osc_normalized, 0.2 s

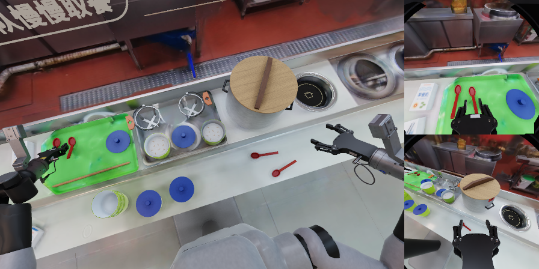R 262 -433 264, 76 30 -57, 38 -92 3, 70. L 572 490 94, 68 -3 -73, -6 -100 -2, 36. Camera 187 4 845, 32 -11 -94, -31 -95 0

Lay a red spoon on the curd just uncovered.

[0.000, 0.000, 0.000, 0.000, 0.000, 0.000, -1.00, -0.098, 0.208, 0.001, -0.012, 0.032, 0.007, -0.03]
